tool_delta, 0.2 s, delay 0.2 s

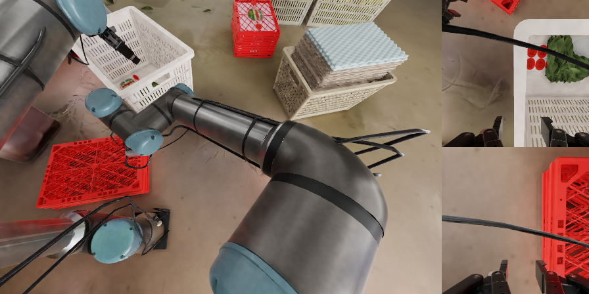R -288 607 261, -4 100 4, -98 -3 -18, 39. L -291 349 485, 27 93 27, -71 0 71, 52. Camera 756, 3 91 40, 100 -3 0

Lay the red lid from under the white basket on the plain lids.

done
